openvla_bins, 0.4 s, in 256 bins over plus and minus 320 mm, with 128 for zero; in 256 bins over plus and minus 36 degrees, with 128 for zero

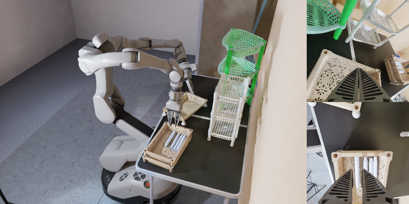R 128 143 1770, -4 91 41, 89 22 -39, 26. L 290 -70 2064, 26 95 -19, -45 -6 -89, 0. Camera 1253, 0 -83 -56

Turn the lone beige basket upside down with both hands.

128 125 127 128 128 128 57 129 125 127 129 127 128 64
